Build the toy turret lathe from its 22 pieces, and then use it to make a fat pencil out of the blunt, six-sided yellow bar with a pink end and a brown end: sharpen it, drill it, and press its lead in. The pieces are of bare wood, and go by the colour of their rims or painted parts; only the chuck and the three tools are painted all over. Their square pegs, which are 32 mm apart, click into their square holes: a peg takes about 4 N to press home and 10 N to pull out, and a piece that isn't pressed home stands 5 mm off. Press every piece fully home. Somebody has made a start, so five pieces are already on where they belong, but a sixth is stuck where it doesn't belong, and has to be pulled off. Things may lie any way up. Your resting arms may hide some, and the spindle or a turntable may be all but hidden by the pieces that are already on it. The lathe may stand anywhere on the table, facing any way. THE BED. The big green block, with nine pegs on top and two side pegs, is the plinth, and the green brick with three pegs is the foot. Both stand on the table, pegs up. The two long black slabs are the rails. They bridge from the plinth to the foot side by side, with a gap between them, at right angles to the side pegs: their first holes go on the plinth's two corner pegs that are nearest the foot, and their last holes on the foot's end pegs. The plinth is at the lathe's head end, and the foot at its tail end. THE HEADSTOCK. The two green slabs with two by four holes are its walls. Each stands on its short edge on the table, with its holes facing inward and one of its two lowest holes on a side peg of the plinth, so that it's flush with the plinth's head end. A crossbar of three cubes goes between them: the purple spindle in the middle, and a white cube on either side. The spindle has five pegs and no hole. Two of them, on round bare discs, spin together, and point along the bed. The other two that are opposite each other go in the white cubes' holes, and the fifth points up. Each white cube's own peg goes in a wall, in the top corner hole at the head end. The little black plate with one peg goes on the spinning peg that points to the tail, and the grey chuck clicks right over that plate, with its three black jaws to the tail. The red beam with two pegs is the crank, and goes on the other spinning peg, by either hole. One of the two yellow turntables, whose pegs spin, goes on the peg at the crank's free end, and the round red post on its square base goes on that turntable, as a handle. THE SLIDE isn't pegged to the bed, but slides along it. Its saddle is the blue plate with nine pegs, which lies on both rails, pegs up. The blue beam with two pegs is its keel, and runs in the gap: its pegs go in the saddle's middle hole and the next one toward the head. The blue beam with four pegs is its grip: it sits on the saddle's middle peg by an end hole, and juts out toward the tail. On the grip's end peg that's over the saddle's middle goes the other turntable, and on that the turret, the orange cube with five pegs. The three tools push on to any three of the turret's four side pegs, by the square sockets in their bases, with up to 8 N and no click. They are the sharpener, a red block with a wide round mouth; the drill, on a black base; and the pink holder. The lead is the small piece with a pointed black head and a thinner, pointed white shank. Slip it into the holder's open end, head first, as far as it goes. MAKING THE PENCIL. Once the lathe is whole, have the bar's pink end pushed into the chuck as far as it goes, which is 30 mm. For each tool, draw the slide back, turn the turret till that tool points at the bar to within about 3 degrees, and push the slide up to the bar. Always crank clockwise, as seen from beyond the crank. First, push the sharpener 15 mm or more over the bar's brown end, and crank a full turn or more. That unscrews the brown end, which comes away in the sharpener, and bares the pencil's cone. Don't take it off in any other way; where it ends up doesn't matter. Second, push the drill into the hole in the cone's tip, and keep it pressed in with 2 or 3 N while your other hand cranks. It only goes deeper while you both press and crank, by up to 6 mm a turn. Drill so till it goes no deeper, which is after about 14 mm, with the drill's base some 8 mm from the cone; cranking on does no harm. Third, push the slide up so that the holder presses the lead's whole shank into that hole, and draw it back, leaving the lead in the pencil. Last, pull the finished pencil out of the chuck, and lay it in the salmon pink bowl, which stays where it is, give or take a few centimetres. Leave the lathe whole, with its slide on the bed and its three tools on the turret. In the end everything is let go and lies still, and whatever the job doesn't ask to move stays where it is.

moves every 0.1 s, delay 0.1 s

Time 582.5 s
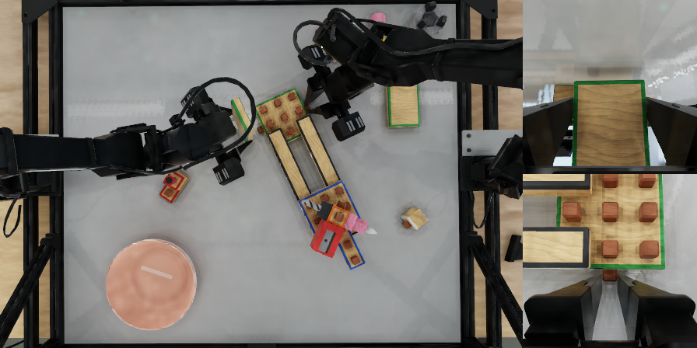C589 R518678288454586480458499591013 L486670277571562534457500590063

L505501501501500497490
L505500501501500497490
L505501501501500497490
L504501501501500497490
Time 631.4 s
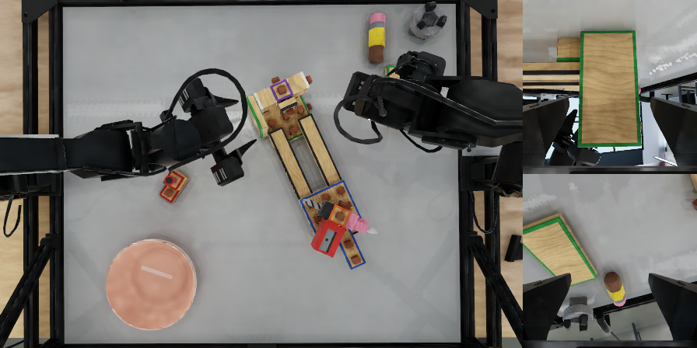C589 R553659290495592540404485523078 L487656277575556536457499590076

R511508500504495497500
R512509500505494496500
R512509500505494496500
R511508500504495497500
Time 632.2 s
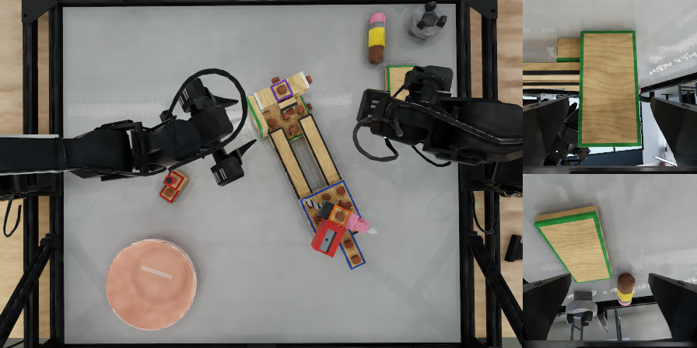C589 R561665291496587549401492507078 L487656277575556536457499590076

R509506501504496498500
R508505500503497498500
R506504500502497498500
R505504501502498498500
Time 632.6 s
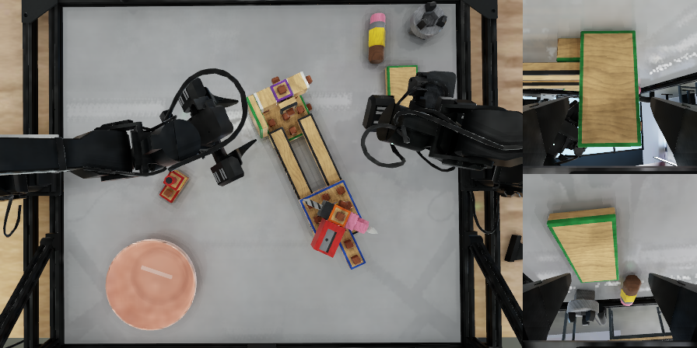C589 R565667291496585553400494502078 L487656277575556536457499590076

R504505502
R504505502501499499500
R503504502501498499500
R504504501501498498500
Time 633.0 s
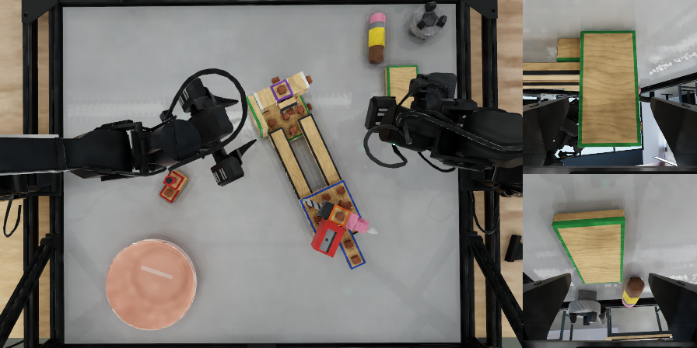C589 R566668292496584554400495500078 L487656277575556536457499590076

R503503501
R503504501501499499500
R503504502502499499500
R504504502
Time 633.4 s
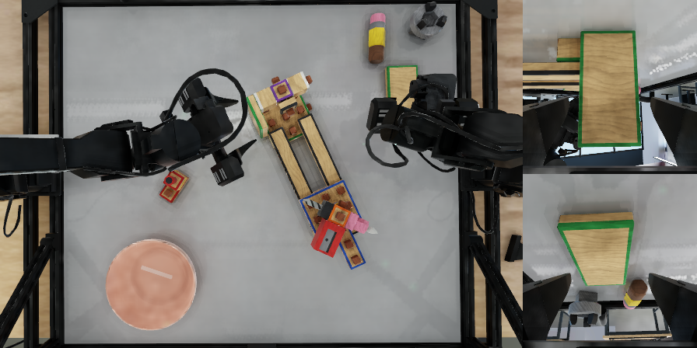C589 R567670292496583555400497498078 L487656277575556536457499590076

R504504501501498499500
R503503501
R503503501501499499500
R503503502501499499500
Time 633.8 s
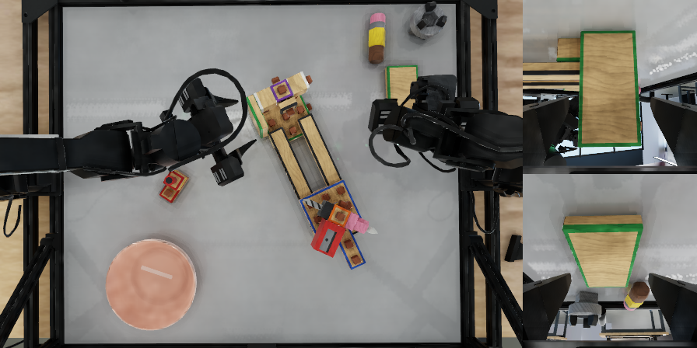C589 R568671293496583556400498496078 L487656277575556536457499590076

R503504501501499498500
R502503501
R501502500
hold
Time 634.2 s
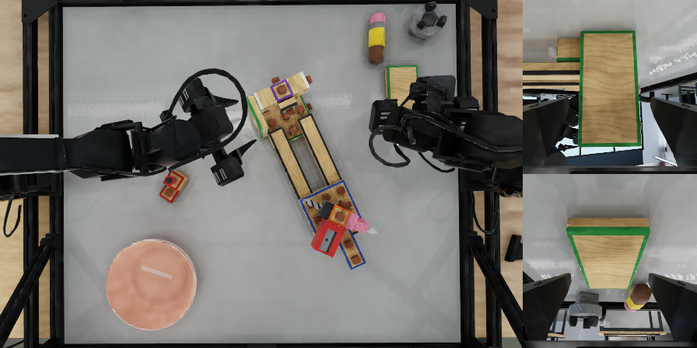C589 R569672293496582557400499495078 L487656277575556536457499590076

hold
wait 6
R501503503501498500500 L503503501
R502506505 L505504502
R501504504 L505504502
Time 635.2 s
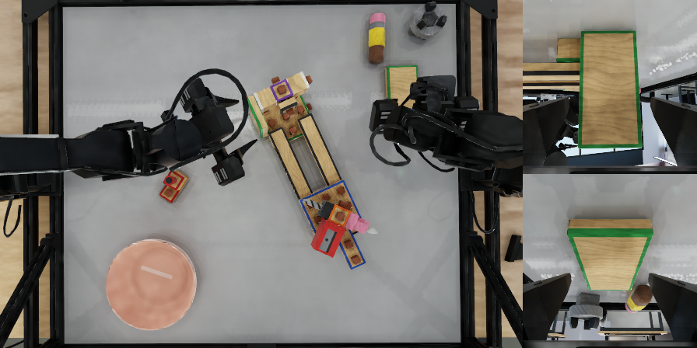C589 R569673294496582558400500493078 L488657277575556536457499590076

R501503503 L504504502
R500503503 L505504502
R500504502 L505504502
R500503502 L505504502
